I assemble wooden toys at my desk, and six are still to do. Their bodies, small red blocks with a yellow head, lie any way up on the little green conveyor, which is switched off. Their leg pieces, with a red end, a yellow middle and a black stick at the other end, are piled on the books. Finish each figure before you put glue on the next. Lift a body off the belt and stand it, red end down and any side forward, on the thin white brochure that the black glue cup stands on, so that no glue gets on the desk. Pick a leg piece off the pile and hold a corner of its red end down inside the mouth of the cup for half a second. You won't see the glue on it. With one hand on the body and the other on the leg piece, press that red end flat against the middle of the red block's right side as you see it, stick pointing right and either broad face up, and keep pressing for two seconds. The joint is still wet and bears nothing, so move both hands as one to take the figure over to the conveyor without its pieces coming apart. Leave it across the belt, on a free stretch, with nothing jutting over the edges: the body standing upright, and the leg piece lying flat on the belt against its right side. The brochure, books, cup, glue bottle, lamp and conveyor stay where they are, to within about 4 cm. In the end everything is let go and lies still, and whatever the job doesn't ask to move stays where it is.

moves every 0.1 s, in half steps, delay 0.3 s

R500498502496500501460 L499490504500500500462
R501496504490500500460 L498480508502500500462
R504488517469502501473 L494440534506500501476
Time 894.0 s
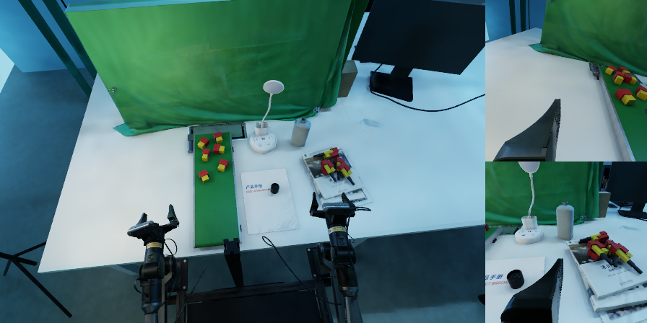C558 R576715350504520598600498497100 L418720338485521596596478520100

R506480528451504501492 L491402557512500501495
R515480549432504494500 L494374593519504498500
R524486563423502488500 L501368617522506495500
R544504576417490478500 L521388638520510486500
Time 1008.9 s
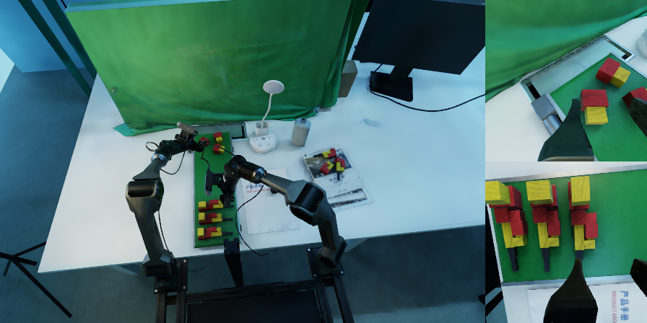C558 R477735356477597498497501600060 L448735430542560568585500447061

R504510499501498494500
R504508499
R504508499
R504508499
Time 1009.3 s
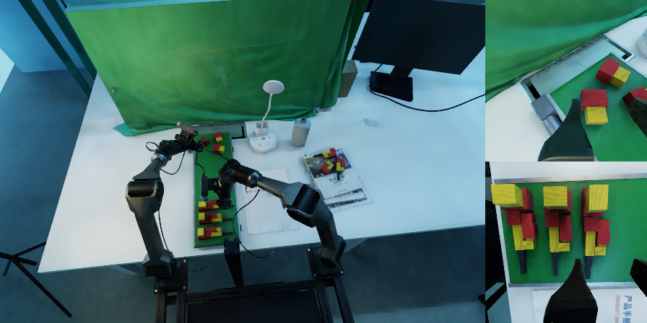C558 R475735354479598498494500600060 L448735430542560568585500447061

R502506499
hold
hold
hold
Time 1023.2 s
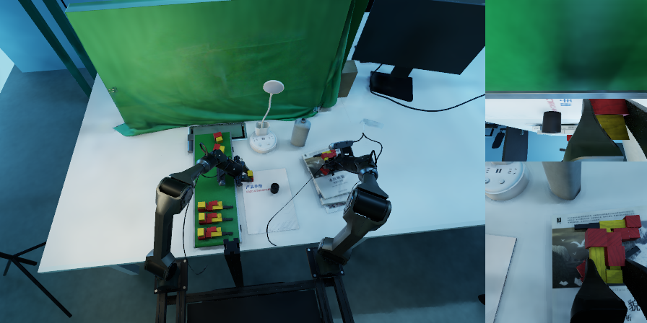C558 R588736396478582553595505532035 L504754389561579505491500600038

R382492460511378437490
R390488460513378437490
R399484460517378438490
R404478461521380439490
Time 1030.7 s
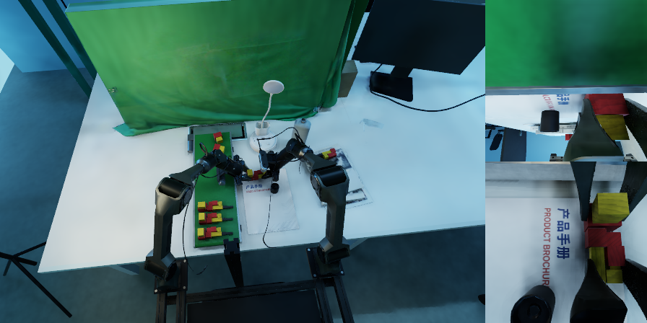C558 R518753392448586497491498600035 L504753390561579507490498600038

R484504496 L516514492
R484502496 L516512492
R486502497 L514512491
R486502497 L514512491
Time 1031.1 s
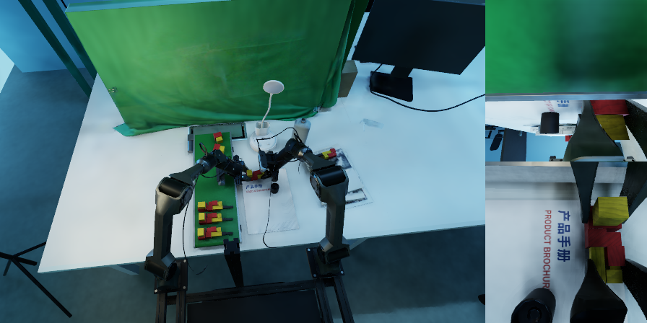C558 R518753392448586497491498600035 L504754390561579507490499600038

R484502496 L516512492
R486502497 L516512492
R486502497 L516512492
R488502497 L514512491
R486502497 L514512491
R486502497 L514512491
R488502497 L515512489
R488502497 L514512491
R488502497 L514512491
R486502497 L515512489
R486502497 L515512489
R488502497 L515512489
R488502497 L515512489
R488502497 L514512491
R488502497 L515512489
R486502497 L514512491
R486502497 L515512489
R488502497 L515512489
R488502497 L515512489
R486502497 L514512491
R488502497 L514512491
R488502497 L515512489
R488502497 L515512489
R486502497 L515512489
R486502497 L515512489
R488502497 L515512489
R488502497 L515512489
R487492495 L513494489
R485484494 L511478488
R472456487 L498452481
R459430480 L485428476
R439426469 L467424465
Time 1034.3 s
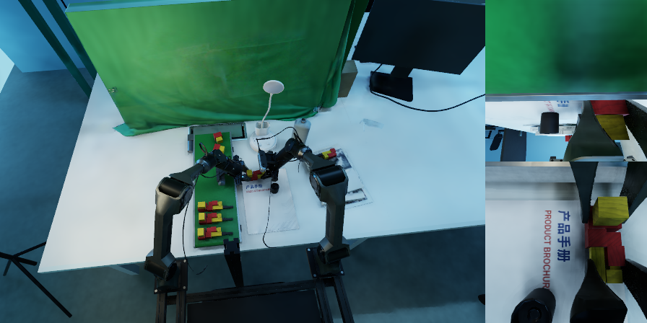C558 R518753392449586496491499600035 L504754390561579507490499600038

R427434462 L452436458
R438458467 L466460463
R434476466501500504490 L460476460497504495490
R424484464 L453486456499504496490
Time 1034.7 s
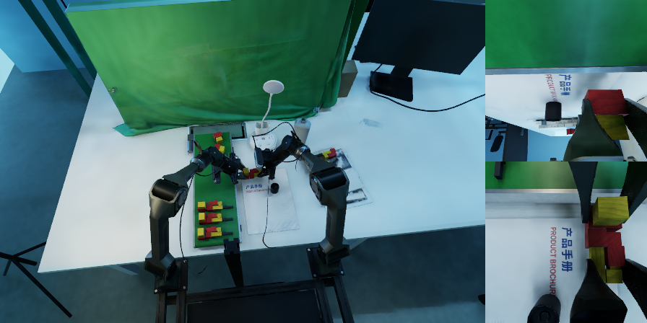C558 R512745390449586496491499600035 L498746388560580507491498600038

R435488470 L463488465
R431488469 L457490463
R426488466503502505490 L452492460
R435488472503502505490 L463490465
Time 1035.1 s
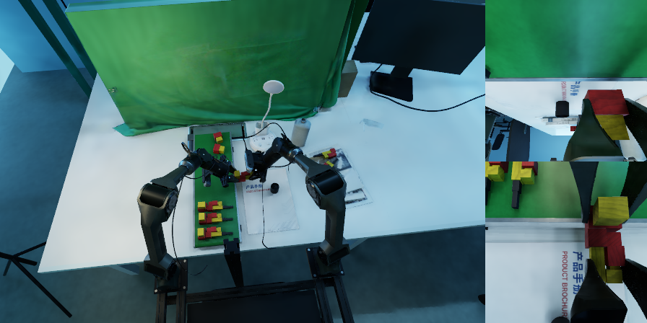C558 R503742384449586495490500600035 L489743382559580506491500600038

R431488471505502505490 L457490463499504496490
R423488469505502505490 L452492460497502495490
R434488474505502505490 L461492464497502495490
R428486475505502505490 L457492463497502495490
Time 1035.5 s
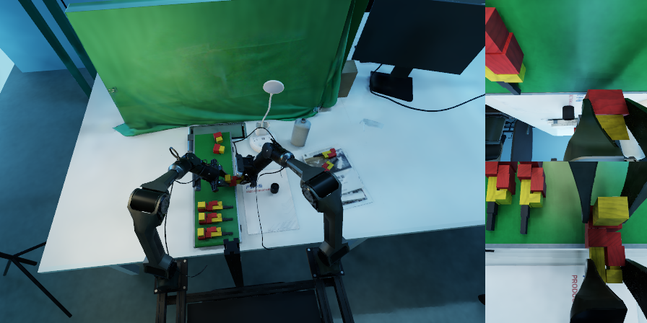C558 R494742379449586495491501600035 L480743378559580506491499600038

R423488471505502505490 L450494461
R431488478505500503490 L461494466
R431488478505502505490 L459494464
R433488478505502505490 L461494466
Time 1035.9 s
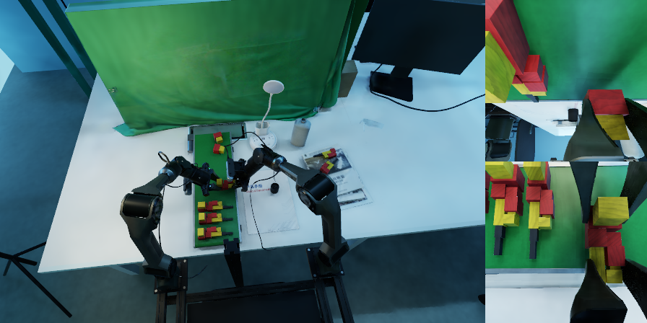C558 R484742374449586495492501600035 L470742373560580505492500600038

R433488480505502505490 L463494465499502494490
R440490484507502506490 L469494468497502495490
R447490488507502506490 L476496472
R453490491507502506490 L483494475
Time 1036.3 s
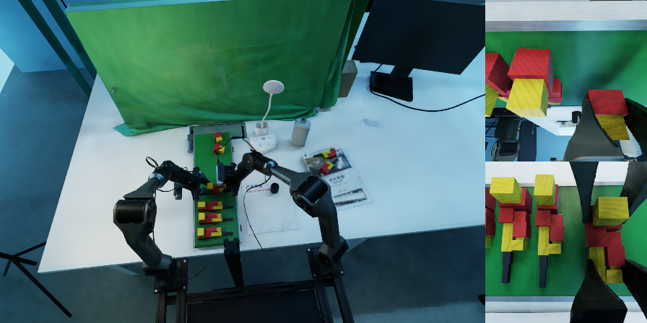C558 R475742370449586495492501600035 L461742368560580505492500600038

R464490496505500505490 L492496480
R471496499505500505490 L500500484
R477502503505500505490 L506506485497502495490
R479506501505502505490 L508510485497502493490
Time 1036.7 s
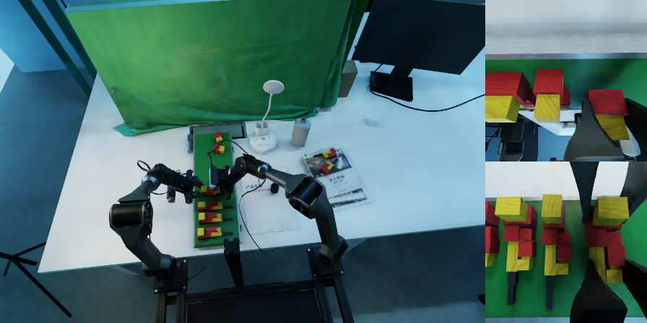C558 R470742367449586496492500600035 L456743365560580504492500600038

R479508503507502506490 L509512488497502493490
R482510506507502506490 L511514490
R484512507505502505490 L512514491497500495490
R484506507505502505490 L515510489497500495490
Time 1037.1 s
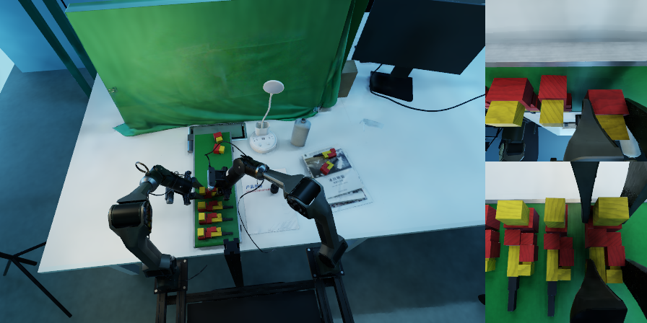C558 R468743366449586495491500600035 L454744365560580504492500600038

R486502507505502505490 L515506489497500495490
R486500507505502505490 L515502489495502495490
R486498505505502505490 L515502489495502495490
R486498505505502505490 L515502489495502495490
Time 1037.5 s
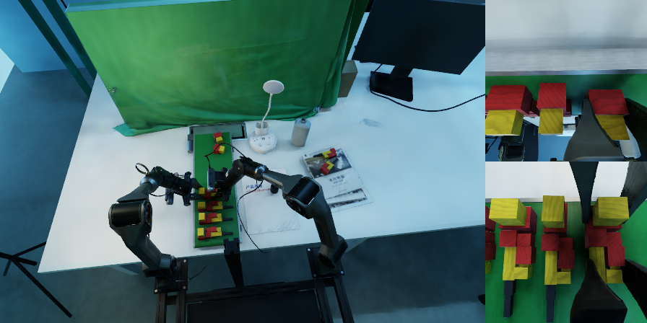C558 R468745366449586496492500600035 L454745365560580505492499600038

R486498507505502505490 L515500489495502495490
R486496507505502505490 L515500489495502495490
R486496505505500505490 L515498489495502495490
R486496505505500505490 L515498489495502495490
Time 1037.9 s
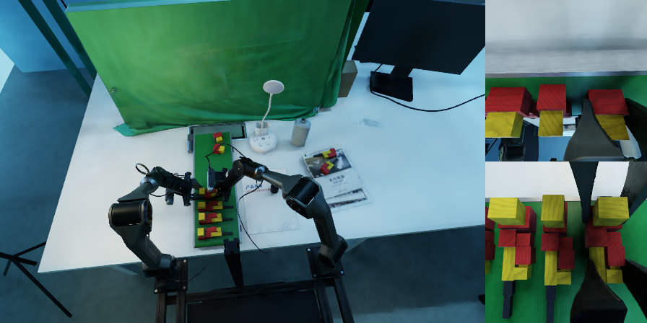C558 R468745366449586496492500600035 L454746365560580505493499600038

R491496504503500503490 L510500492497500495490
R495498503501500502490 L505500497499500498490
R496506501 L503504497
R498516501500500500490 L502506499498500500490
R498514501 L502506499
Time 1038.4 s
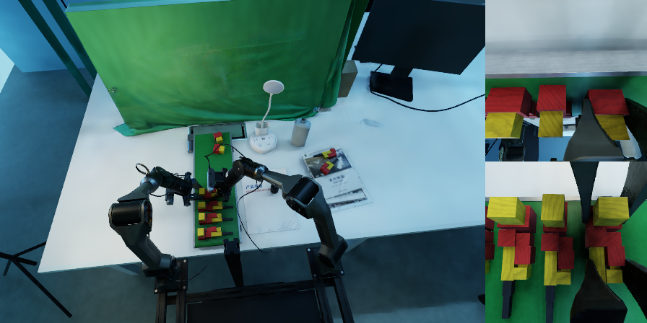C558 R468745366449586496492500600035 L454746365560580505493499600038

R498512501 L502504499
R498508501502500500514 L504500499500500498516
R498508501502500500513 L504500499500500498516
R498508501500500500511 L504500499500500498514
R504508507 L497502497
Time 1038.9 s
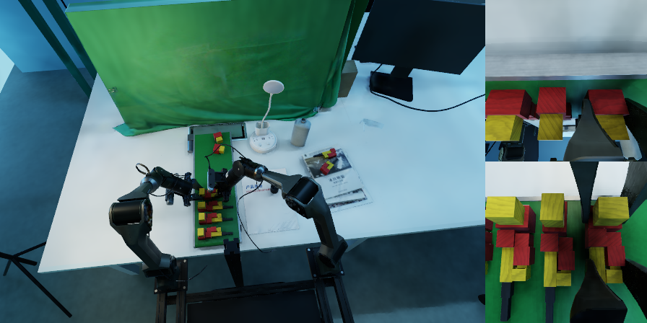C558 R468746366449586496492500600036 L453747365560580505493500600039

R510506511 L495504497
R510502511 L495504497
R508502510 L495504497
R506500508 L495504497
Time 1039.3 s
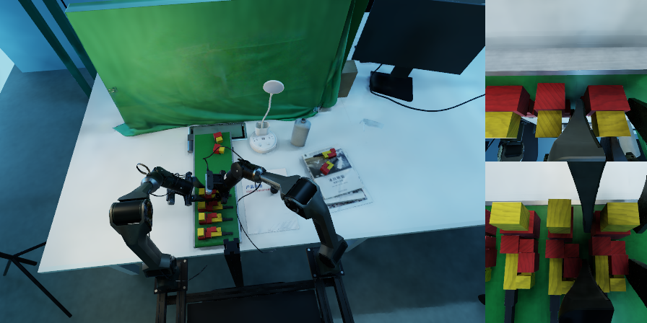C558 R466747364449586495491501600046 L455746365561579505492500600052

R505500503 L497502497
R510474502 L486480499
R518448502 L476458498
R520434503 L460426497
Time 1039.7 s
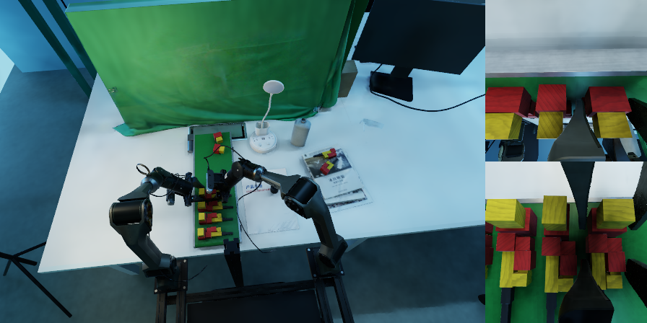C558 R466747365449586495492501600046 L454746365561579505492500600052

R516430502500500502500 L451402499503498503500
R498450534497506512500 L461418501
R485470564495510519500 L475444502503496503500
R476482611495516532516 L481468537501490506500
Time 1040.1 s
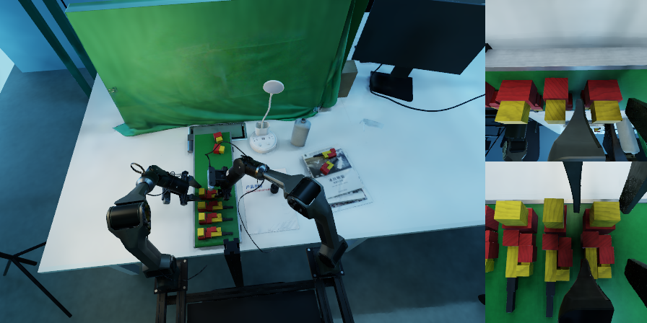C558 R469741366449586496492500600046 L450740364561579505493500600052

R473492642493518539516 L480476569498482508500
R485494659495520546508 L472480619497472512500
R496490665499522547500 L470486645495464513500
R511486661503522546500 L469490663495458513500
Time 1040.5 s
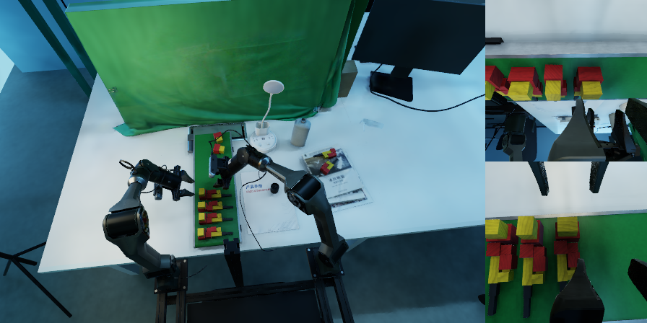C558 R466737383437578500500500600061 L444731369558581509488498599052

R523484655506520545500 L472492672497452514500
R523484619506516534500 L476496661500452510500
R521484585506512526500 L482496646502454509500
R507486539502504517500 L489496598503468505500
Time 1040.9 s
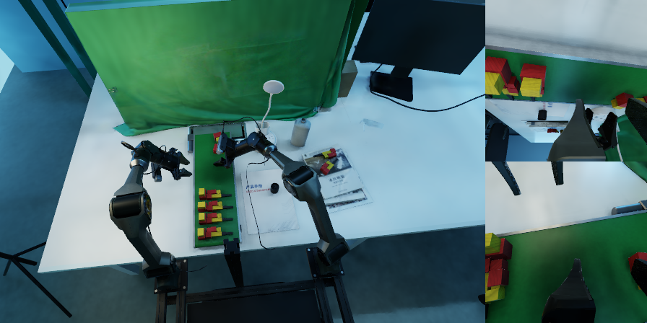C558 R467738408422562509513501599062 L440730390551585516471500596052

R495486511502500511500 L495496563503478503500
R491488496501496506500 L499494531503490503500
R490488491 L502492519504494501500
R490490491 L503492513
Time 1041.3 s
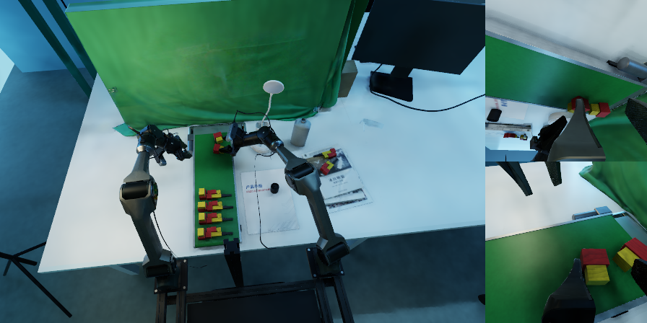C558 R472738423416552519521500598062 L436731410542587524451499587052

R490490489 L503492513
R492492492 L503492513
R495496495 L503492513
R497496497 L504492509
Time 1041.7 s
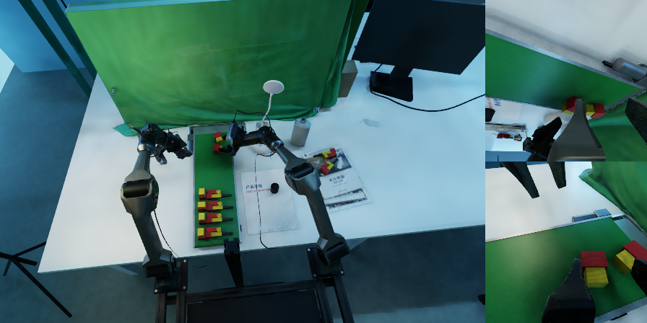C558 R472737423416551518521499598062 L436731412541588525449499586052

L503494507
hold
hold
hold
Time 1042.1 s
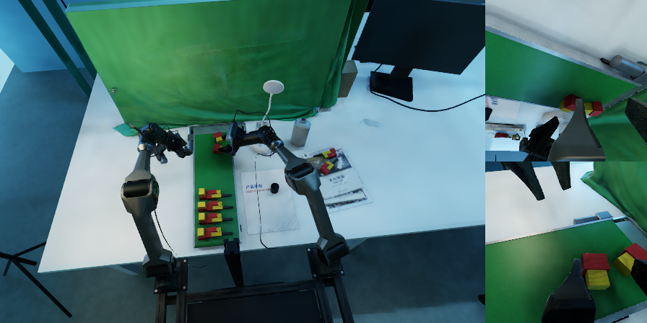C558 R471736423415550517520500598062 L436731413541587527448498586052

hold
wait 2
R498508501500502500486
R494514501500502500486
R483534502498502500493
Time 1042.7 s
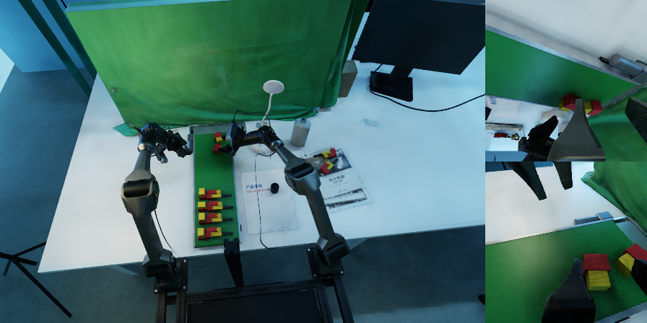C558 R471736423415550517520500598062 L436730413541587527448498586052

R476552507
R471560510
R472558512
R483536512
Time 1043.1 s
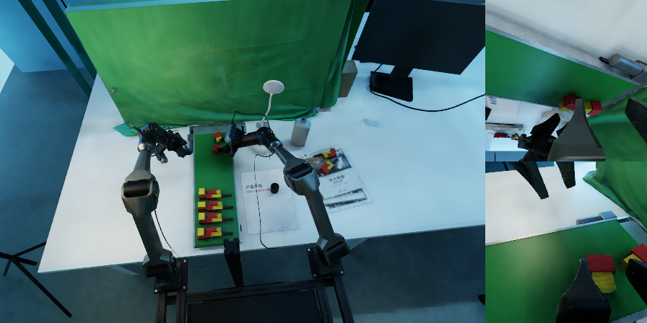C558 R469739422415550516519501598049 L436730413541587527448498586052

R490528506
R498510508
R502498511
R502496511
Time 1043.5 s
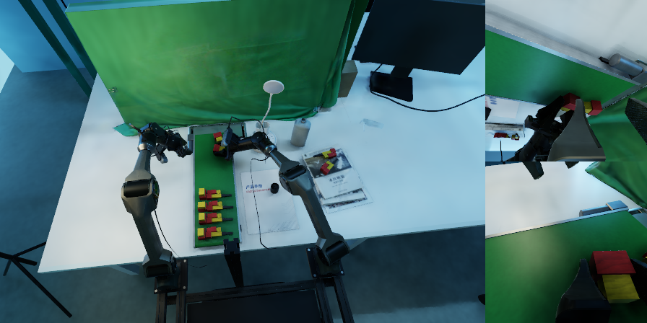C558 R465747422415550515519502598049 L436730413541587527448498586052

R502498511
R502498509
R501498504
hold
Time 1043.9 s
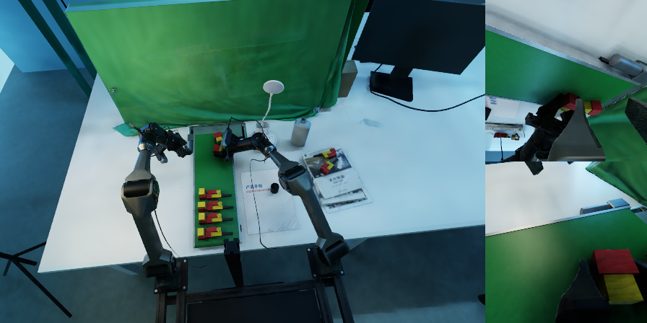C558 R465748422415550516519502598049 L436730413541587527448498586052

hold
hold
R500502500500498500460
R500502500500500500460
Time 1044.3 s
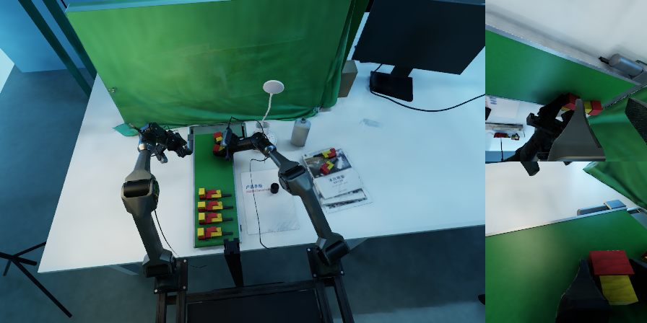C558 R465747423415550517520501598049 L436730413541587527448498586052

R500500500500500500464
R500502500500500500464
R500502498500500500464
hold
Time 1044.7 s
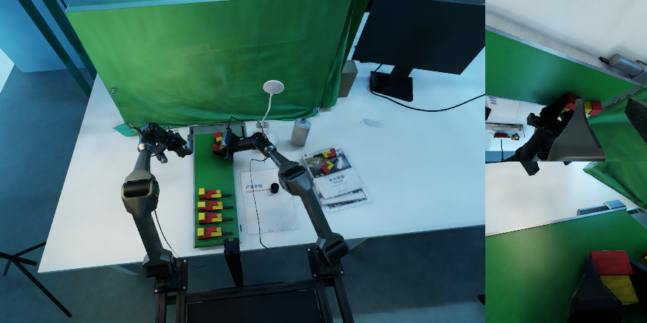C558 R465748423415550517520501598037 L436730413541587527448498586052

hold
hold
R502500499
R502472499
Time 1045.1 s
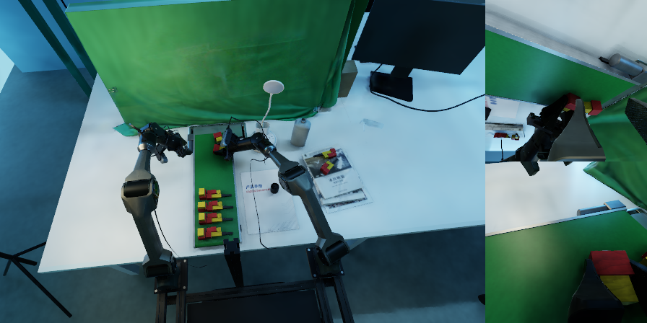C558 R465748423415550517520500598037 L436730413541587527448498586052

R502446499
R502424492508496492490
R501408486515490487490
R509430463539474464490
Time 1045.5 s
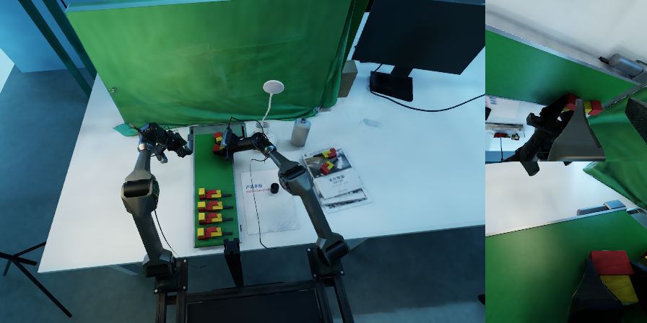C558 R465747423415550517520501598037 L436730413541587527448498586052

R516460440559462442490
R534488426574448423490
R549506423580440412490
R570512432581434408490
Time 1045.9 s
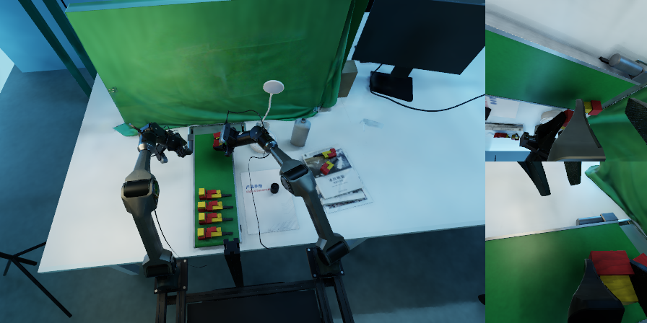C558 R466736421420558518513487598037 L436730413541587527448498586052

R584510442581432408490
R595510446575426409490
R600510450571422410490
R602512452565416408490
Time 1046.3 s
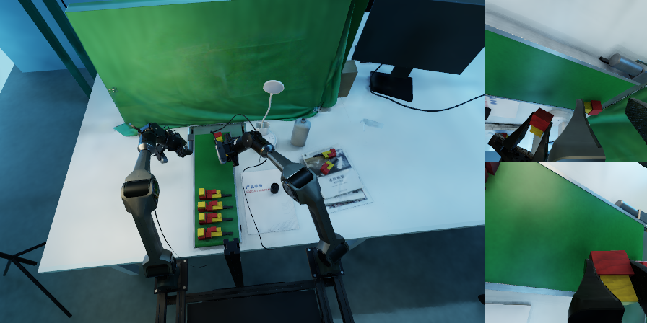C558 R474737407447582522464454581037 L436730413541587527448498586052

R601514454561414410490
R590516460550418417490
R576518465540424427490
R548530480526448451490
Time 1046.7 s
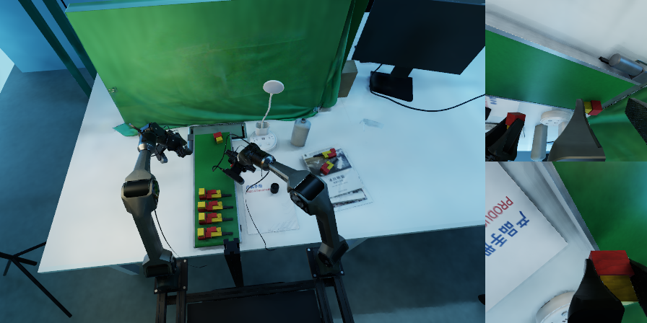C558 R491741396478591535414465536037 L436730413541587527448498586052

R524542493517468471490
R505548503511484490490
R496550507507494497490
R494542507
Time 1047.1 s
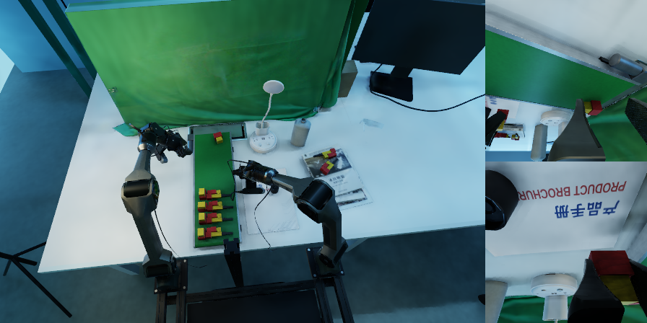C558 R504746389496588547400498495037 L436730413541587527448498586052

R497532505
R497518505
R497512503
R497508503
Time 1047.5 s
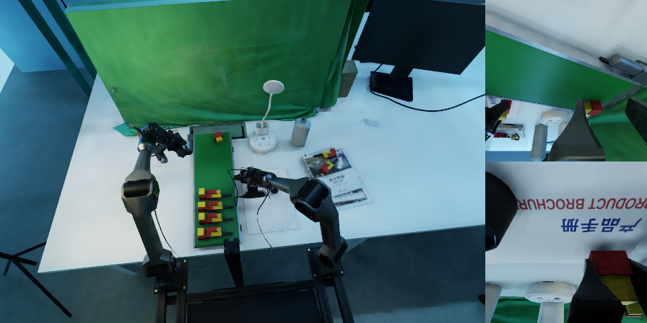C558 R504753389496587549400500491037 L436730413541587527448498586052

R497506503
R497506503
R497504503
R497504503
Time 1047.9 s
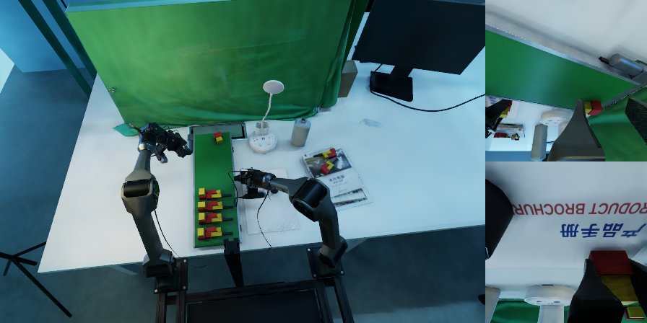C558 R504754389496587549400500491037 L436730413541587527448498586052

hold
hold
hold
hold
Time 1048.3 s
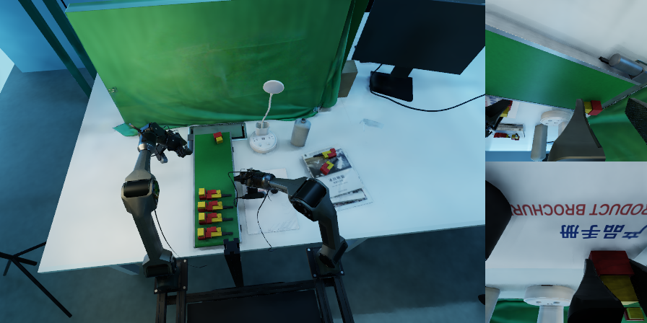C558 R504755389496587550400501491037 L436730413541587527448498586052

R500500500500500500516
R500500500500500500516
R500500500500500500513
hold
R500496500
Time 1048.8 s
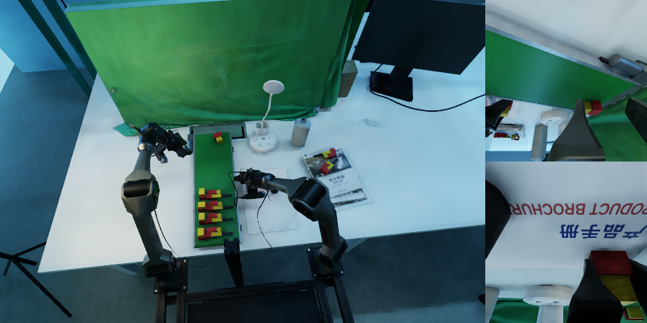C558 R504755390496587550400501491044 L436730413541587527448498586052

hold
R500496500
hold
R499482494
R501466488
R505430472
R508402457
R512388447 L511502498500502500506
R513384446 L521502499500504500506
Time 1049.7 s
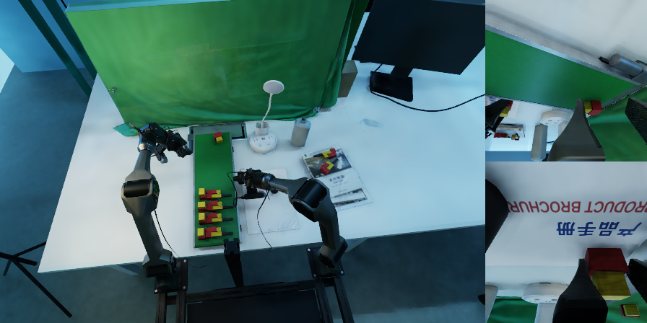C558 R503751388494586551401500489051 L436730413541587527448498586052

R512410458 L567506493500512500500
R512436468 L608510488500518500500
R516464485495508503500 L645514477499526498500
R519478496496516507500 L663518465497528497500
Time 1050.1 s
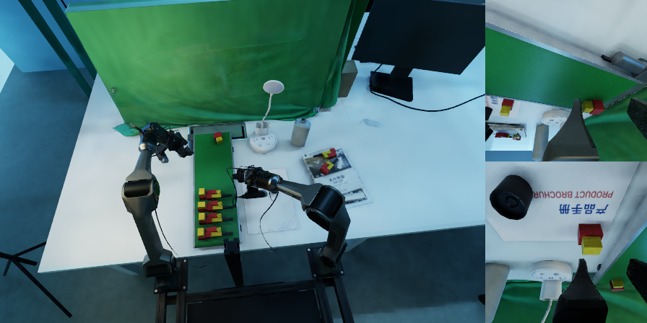C558 R503734382494586551401499490051 L439730413541587526450498586058

R535470518498548524509 L665522453497528497500
R552458539501576539509 L663522444496528499500
R573448554502604554505 L659520435496528499500
R584444561504616561500 L655520428496528499500
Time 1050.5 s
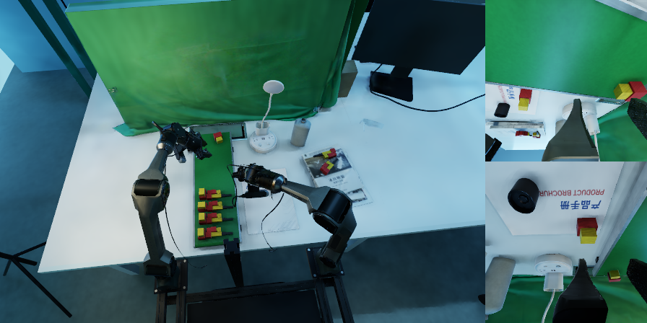C558 R504728380494586551400497494053 L462731410546587520464497593058

R592446563505622565500 L642518421496528499500
R594450561507624565500 L630518418496526499500
R598454556509624566500 L591516437498518500500
R601456553511624566500 L558514456498510501500
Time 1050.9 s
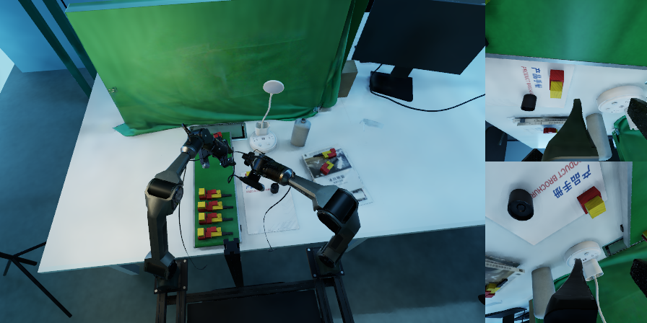C558 R514721388499584555416470545060 L489733399549586511481499598058

R603460549515622565500 L523512481
R606464548517622566500 L506510493
R609470542520624564500 L500508498
R610474538520624564500 L499506498
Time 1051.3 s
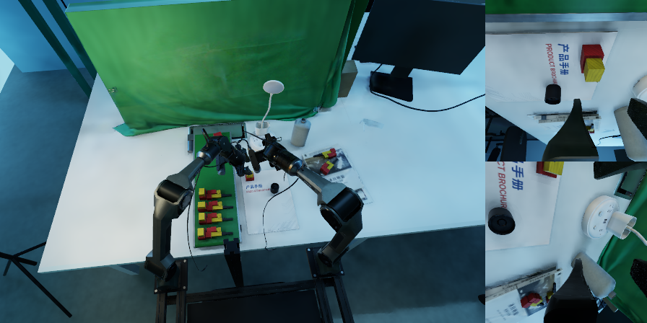C558 R529714398509582557478446581060 L505734389551586505492499600058

R613480535522624563500 L499504498
R613490533523624561500 L500504498
R615500527525624557500 L499504498
R616504523528624556500 L499504498
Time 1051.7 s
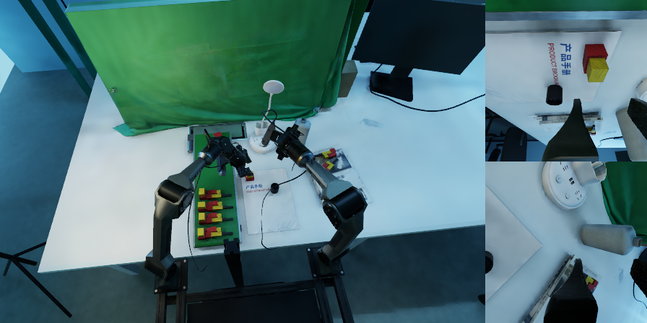C558 R545709406519580557552443564060 L505735389550586504492500600058

R619508520530624554500
R620510516533626553500
R621514510534626549500
R622518506534626547500
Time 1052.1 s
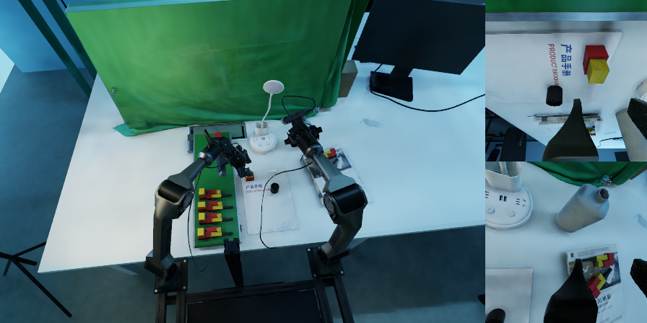C558 R563708411531580551592462503060 L505735389550587504491500600058

R616526503535622541500
R611532500534616537500
R583566497517592523500
R559594495501570513500
